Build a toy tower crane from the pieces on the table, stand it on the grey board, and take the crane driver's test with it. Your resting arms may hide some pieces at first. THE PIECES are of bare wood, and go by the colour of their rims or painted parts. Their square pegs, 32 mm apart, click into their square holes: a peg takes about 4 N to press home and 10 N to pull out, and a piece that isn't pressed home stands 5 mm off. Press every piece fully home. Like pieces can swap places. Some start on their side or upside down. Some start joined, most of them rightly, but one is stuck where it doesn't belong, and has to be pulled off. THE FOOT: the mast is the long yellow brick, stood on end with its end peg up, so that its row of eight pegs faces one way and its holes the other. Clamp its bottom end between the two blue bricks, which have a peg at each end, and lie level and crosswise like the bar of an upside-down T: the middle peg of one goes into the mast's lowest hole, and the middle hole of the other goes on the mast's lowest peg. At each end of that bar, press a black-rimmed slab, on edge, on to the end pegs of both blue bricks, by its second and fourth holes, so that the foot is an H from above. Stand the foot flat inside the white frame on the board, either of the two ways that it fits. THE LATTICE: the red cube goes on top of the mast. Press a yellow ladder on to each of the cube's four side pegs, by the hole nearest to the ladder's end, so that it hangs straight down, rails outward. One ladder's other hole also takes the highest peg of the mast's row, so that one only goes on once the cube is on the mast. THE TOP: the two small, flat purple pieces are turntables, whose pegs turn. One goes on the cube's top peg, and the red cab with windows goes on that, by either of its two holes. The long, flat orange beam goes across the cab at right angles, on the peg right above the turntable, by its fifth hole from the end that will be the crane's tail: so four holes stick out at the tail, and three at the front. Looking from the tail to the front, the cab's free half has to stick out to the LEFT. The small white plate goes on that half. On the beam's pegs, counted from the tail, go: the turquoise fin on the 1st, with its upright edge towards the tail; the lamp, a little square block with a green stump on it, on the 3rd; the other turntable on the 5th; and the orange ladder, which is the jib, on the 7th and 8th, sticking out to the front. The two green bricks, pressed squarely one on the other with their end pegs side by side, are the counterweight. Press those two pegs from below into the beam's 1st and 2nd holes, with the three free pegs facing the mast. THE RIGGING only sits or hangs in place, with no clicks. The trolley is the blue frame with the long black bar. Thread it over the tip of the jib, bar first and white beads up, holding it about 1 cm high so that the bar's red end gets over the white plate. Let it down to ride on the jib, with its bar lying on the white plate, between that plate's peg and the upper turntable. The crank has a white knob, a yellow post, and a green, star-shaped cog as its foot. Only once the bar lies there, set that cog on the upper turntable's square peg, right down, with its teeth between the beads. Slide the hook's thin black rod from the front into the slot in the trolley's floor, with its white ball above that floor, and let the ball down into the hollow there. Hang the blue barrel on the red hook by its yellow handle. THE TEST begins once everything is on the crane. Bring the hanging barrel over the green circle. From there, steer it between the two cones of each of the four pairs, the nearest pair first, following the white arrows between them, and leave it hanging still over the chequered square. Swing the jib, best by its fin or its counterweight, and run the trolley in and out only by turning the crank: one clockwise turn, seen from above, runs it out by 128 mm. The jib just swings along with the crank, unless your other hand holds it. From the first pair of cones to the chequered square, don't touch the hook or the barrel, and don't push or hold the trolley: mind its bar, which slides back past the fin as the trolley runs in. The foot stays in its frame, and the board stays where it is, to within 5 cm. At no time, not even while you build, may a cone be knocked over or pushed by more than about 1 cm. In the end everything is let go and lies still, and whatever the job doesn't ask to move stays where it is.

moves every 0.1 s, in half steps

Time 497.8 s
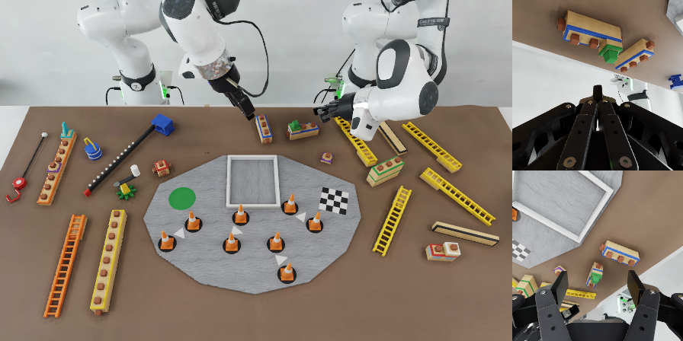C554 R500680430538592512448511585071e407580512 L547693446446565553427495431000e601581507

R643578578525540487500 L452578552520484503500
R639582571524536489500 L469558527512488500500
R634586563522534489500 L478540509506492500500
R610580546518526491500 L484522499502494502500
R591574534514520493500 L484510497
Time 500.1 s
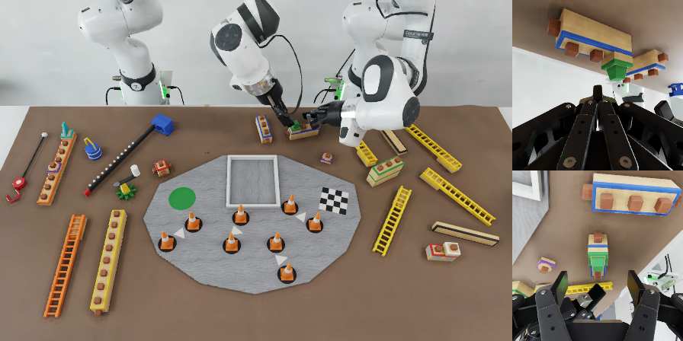C554 R530701445548586515471500596071e419584496 L542703451442561554432499427000e599582503

R516528505 L504516500
R524546509 L504524500
R530556509 L504530500
R532558509 L504532500
R530548505 L502528500
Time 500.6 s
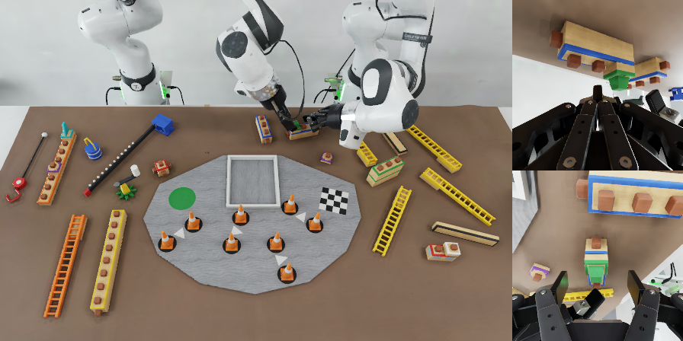C554 R533709447548587514472500596071e423586491 L543707452442561554432499427000e599582501

R524536503 L500524498
R518522501 L500520498
R512512498 L500518498
R506504498500498498472 L498514498
R504500498500498498472 L498512498
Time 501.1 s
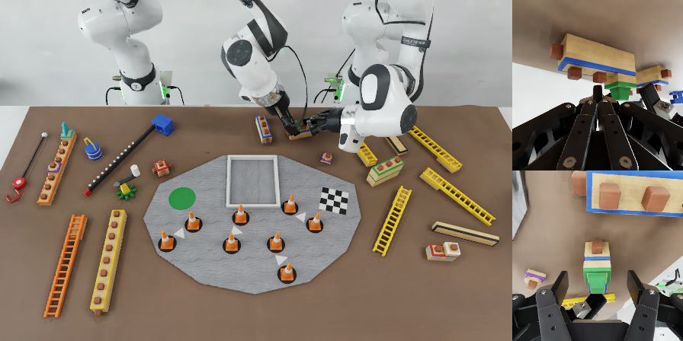C554 R536713447548586515472499596063e426588487 L543710452442561554432499427000e599583498

R502498500498498498466 L498508498
R502500500498496498481 L498506498
R500500500498496500489 L498504498
hold
R500500498498498500492
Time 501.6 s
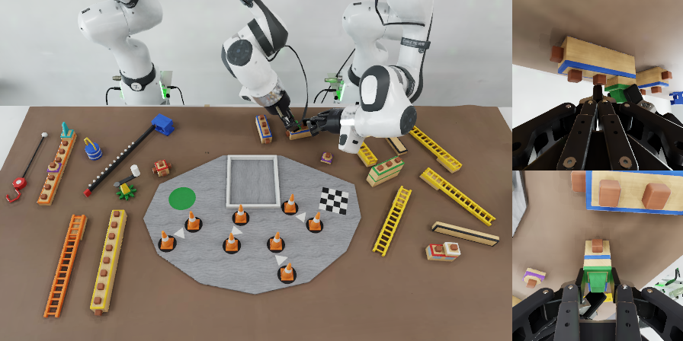C554 R536712447549586515472499596032e426588487 L543710452441561554432499427000e599583497

hold
R498502498500498500468
R498502498500498500469
R498502498500498500469
R498502498500500500470
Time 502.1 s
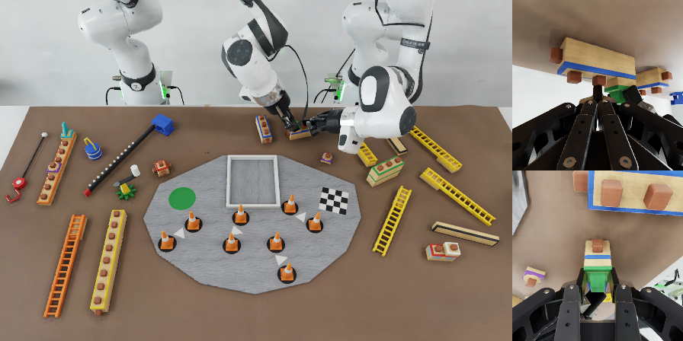C554 R536712447549586515471500596030e426588487 L543711452442561554432499427000e599583497

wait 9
L500504502
L500508502
R500500500 L500520502
R500498500 L500530502
R500492500 L500542502
R500486500 L500554502
R500478500 L502558502
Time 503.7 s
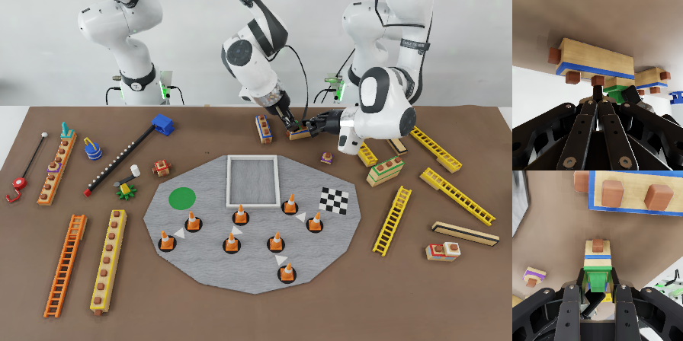C554 R536712447549586515471500596030e426588487 L543711451441560554432499427000e599583496

R500472500 L502562502
R500466500 L502562502
R500460500 L502562502
R500454500 L502562502
R500448500 L502562502
